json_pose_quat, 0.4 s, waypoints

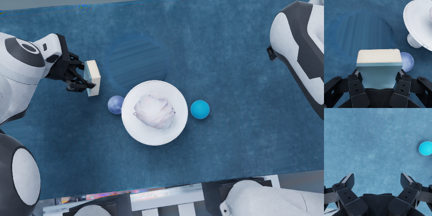R 388 -367 271, 0 0 -100, -16 99 0, 85. L 462 191 115, -5 -59 -80, -96 -19 20, 56. Camera 125 10 994, 22 -3 -97, -15 -99 0
{"right": {"position": [0.388, -0.367, 0.271], "rotation": [0.000, -0.081, 0.997, 0.001], "gripper": 0.085}, "left": {"position": [0.462, 0.191, 0.115], "rotation": [0.262, 0.752, -0.581, 0.170], "gripper": 0.056}}

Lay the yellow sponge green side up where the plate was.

{"right": {"rotation": [0.001, -0.081, 0.997, 0.001]}, "left": {"position": [0.380, 0.209, 0.119], "rotation": [0.126, 0.869, -0.478, -0.004], "gripper": 0.016}}
